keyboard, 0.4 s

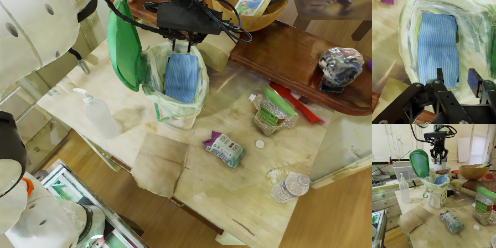R -9 497 497, -9 100 2, -99 -10 8, 35. Camera 840, 1 89 45, 100 -1 0

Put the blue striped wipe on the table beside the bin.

> d2 f57 s2 i1 e1 j3 z13
